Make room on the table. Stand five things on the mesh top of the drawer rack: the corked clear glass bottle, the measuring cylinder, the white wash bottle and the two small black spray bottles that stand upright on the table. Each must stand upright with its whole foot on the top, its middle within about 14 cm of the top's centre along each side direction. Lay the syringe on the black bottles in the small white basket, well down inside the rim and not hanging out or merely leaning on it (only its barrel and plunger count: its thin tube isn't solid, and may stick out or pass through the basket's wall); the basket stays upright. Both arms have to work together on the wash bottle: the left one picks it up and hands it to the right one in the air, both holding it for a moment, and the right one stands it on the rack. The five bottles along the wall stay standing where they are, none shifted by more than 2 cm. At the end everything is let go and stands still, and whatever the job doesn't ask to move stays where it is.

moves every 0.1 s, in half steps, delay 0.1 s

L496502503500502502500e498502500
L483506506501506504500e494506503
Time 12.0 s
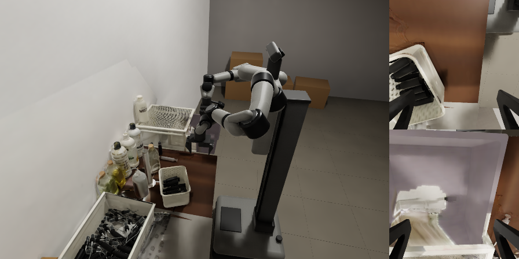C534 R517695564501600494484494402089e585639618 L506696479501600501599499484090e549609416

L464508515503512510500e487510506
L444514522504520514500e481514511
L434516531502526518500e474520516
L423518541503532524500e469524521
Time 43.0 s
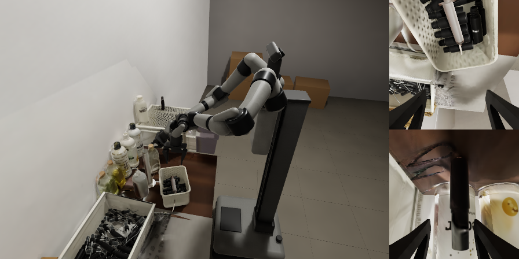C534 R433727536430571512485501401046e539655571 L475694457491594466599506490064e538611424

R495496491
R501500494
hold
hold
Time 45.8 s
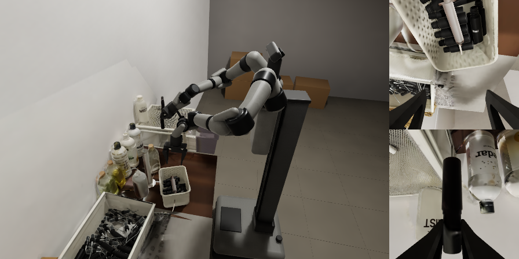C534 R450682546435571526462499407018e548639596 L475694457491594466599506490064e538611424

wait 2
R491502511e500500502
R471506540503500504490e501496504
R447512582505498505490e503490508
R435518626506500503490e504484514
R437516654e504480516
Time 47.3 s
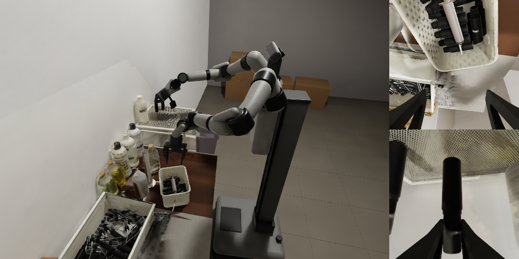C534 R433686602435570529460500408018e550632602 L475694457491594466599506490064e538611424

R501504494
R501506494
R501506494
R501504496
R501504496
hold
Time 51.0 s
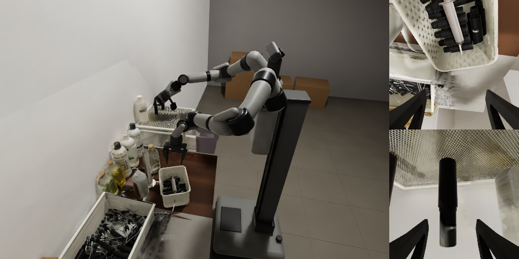C534 R434687598433570525463498407051e551633602 L475694457491594466599506490064e538611424

R543456492
R553450489
R561446500503492504500
R564450513503482506500
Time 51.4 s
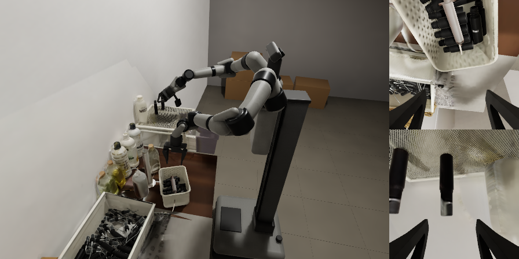C534 R443678594432569524465498407051e559627609 L475694457491594466599506490064e538611424

R572450526503478508500
R579452527503478506500
R583452527503476506500
R581450529503476506500
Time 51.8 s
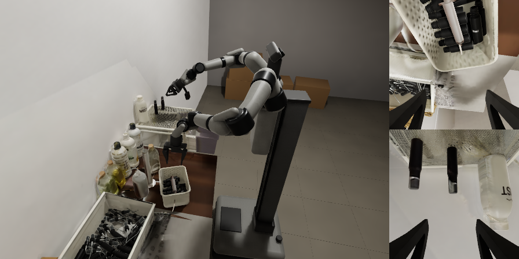C534 R457666596425565512481497402051e575614616 L475694457491594466599506490064e538611424

R581452529503478506500
R579450531503478508500
R568456527503476508500
R556462524505476507500
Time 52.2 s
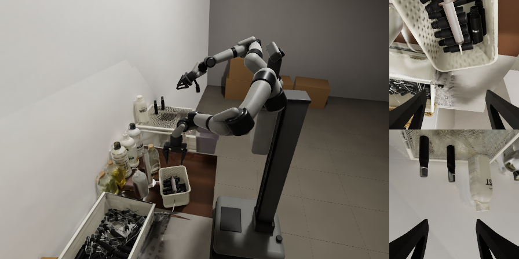C534 R472657600421561498500496400051e590597616 L475694457491594466599506490064e538611424

R538472515503482506538
R529480508503488504538
R515488504502494502524
R506496501502498500505
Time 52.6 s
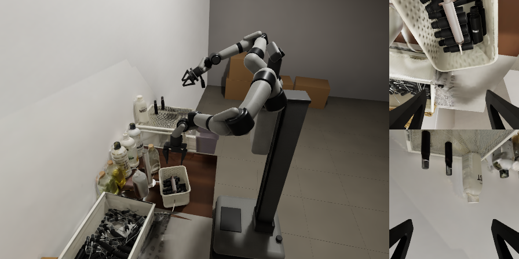C534 R479652603419558490511498401086e597590613 L475694457491594466599506490064e538611424

hold
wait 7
L492498497498504502500e500498500
L471492492491516511500e500496502
L444484490485530524500e502492502
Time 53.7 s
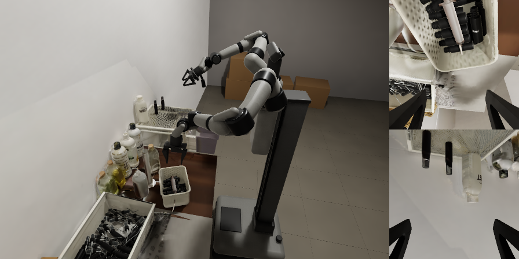C534 R480652603419558490512499401088e597589613 L474693457489593465599507487064e538611424

L420474489481544535500e502488502
L407464499475556540500e504484501
L406456509469566541500e505482503
L417456526467574539500e506480503
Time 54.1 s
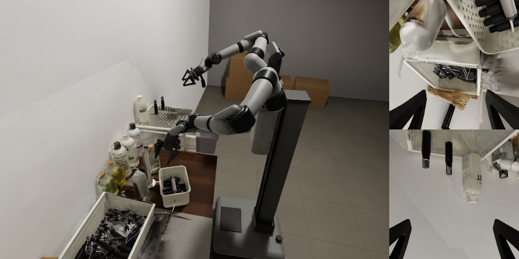C534 R480652603419558490512499401088e597589613 L457688457454580462584525452064e539609424

L435460543466580533500e508480503
L457472552467582527500e508480501
L481488553466580519500e508480503
L502506542467572509500e508480501
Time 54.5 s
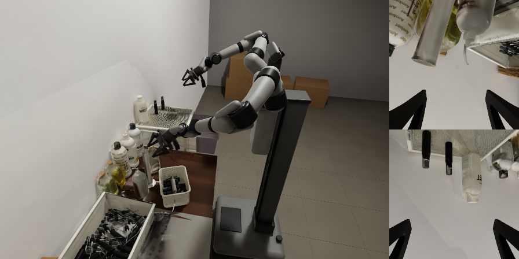C534 R480652603419558490512499401088e597589613 L446681468421559484536523409064e541605424

L515516532468564502500e508484501
L521520521474554500500e508486501
L523522507479538497500e506488501
L516516500488522498500e504494499
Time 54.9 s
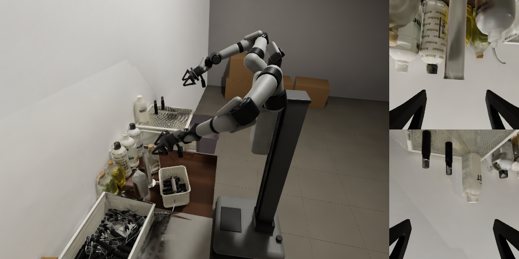C534 R480652603419558490512499401088e597589613 L449684475418556508493504400064e542602425

L504504497494508499500e502498500
L501502496
L499502494
L499500496
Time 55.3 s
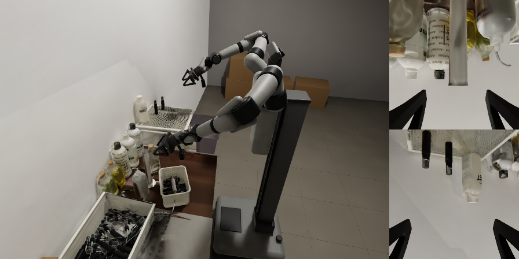C534 R480652603419558490512499401088e597589613 L450686475419558512486501401064e542601425

L499500496
L499500496
L499500496
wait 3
L474516500
L448532501
L451534513
L465540525504504497500
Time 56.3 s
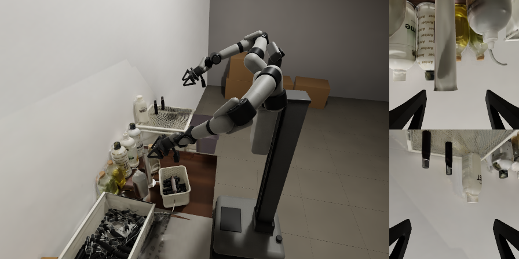C534 R480652603420558490512499401088e597589613 L443688472418557509488498401064e539604427

L458542520
L462532515
L476526517
L492516517502504500460
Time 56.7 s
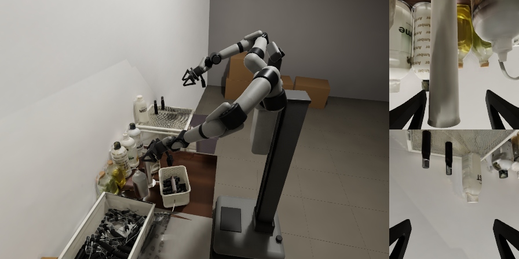C534 R480652603420558490512499401088e597589613 L435694474418557510488499401064e533611431

L498504512502502500460
L501500510502502500460
L501500508502502500470
L501500508502502500470
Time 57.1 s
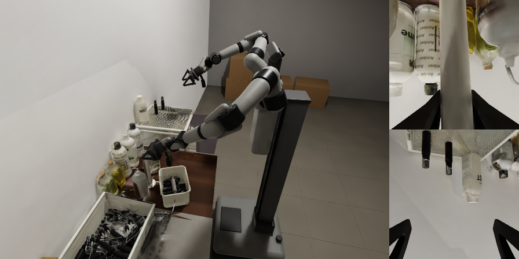C534 R480652603420558490512499401088e597589613 L434696475419557510487499401031e532612432

L501500508502502500470
L499484506
L501470506
L501446506
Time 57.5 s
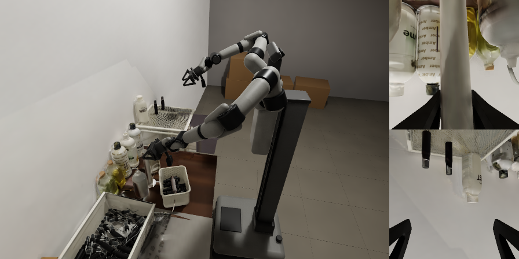C534 R480652603420558490512499401088e597589613 L435695476419558512485499401031e532611432

L498426500
L496404503500502502490
L497390506500508502490
L496380515500510502490
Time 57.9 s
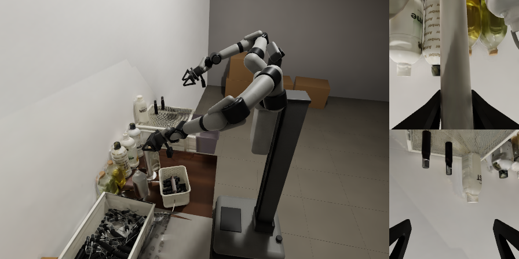C534 R480652603420558490512499401088e597589613 L435681477420558514483500402031e536603430

L495378523501510504490
L499384538502512502490
L502390546502512502490
L502398558500510502490
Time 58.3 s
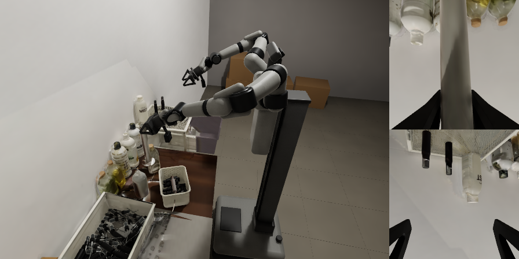C534 R480652603420558490512499401088e597589613 L435659483421558520475499403031e540592430

L502406570500512502490
L504422588502512502490
L504434598502512500490
L505460590500510500490
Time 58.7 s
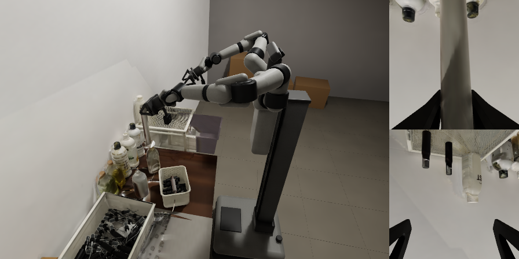C534 R480652603420558490512499401088e597589613 L436641497423557527467500406031e540586434

L503474580498508502490
L502484570498506500490
L500490542
L500492546500504500490
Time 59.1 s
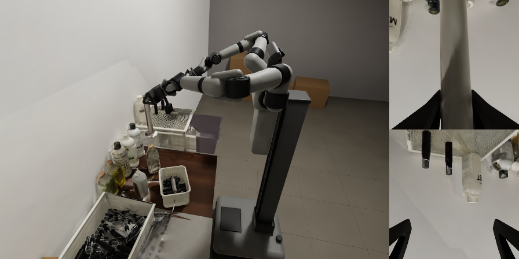C534 R480652603420558490512499401088e597589613 L437637511425558531462500408031e536585439

L500500557500504500490
L503498578502506500490
L504500556
L500508546500504500490
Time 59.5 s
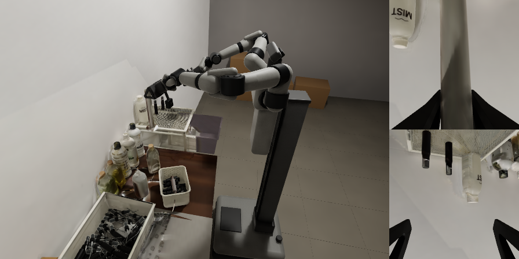C534 R480652603420558490512499401088e597589613 L438635525426557535457500410031e532586445

L497512551500504500490
L502512572500506500490
L505508554
L500512546498504500490
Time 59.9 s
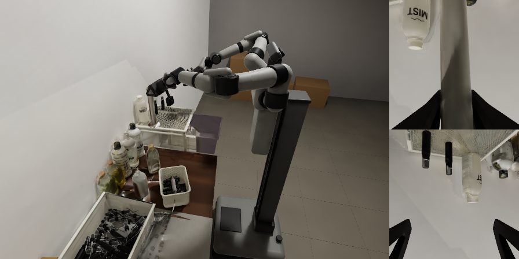C534 R480652603420558490512499401088e597589613 L438637536428557538454501411031e528588451

L495516551498504500490
L502520572500508500490
L507514553500506500490
L505516548500504500490
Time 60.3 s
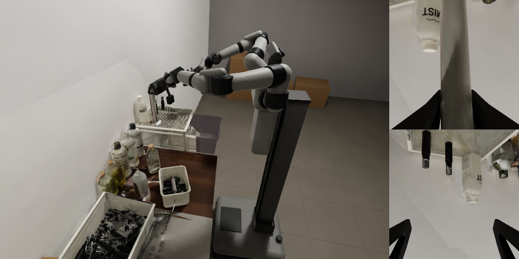C534 R480652603420558490512499401088e597589613 L439640547429557541450500414031e524591458

L497518551500504502490
L500524569500506502490
L505516552
L505514550500506500490
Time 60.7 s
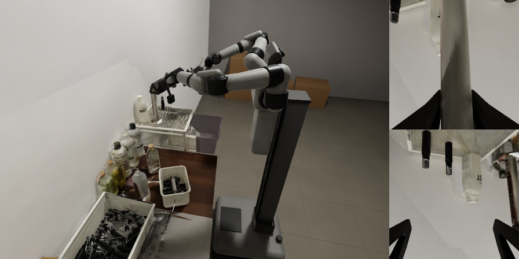C534 R480652603420558490512499401088e597589613 L439645557431557544447500415031e521595466

L500520555500506500490
L502526570500506500490
L511522553500506498490
L511516547502506500490
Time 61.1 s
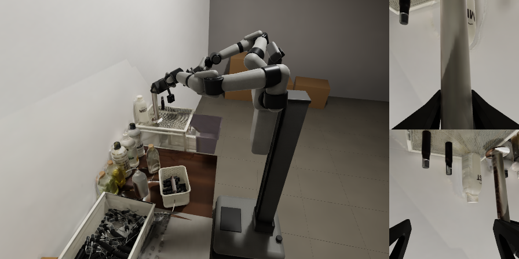C534 R480652603420558490512499401088e597589613 L439649567432557545445499417030e520599474

L500514540502506500490
L500514544502506500490
L508518541500506500490
L507512533
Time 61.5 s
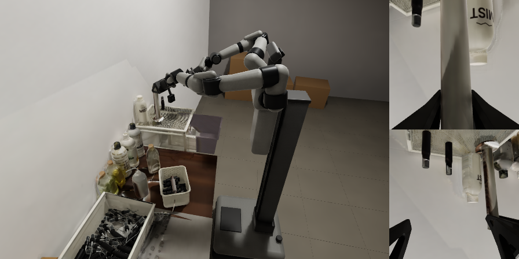C534 R480652603420558490512499401088e597589613 L439651574433557547442499419030e519602480

L502506518
L502504516500504500490
L500504514
L500504516
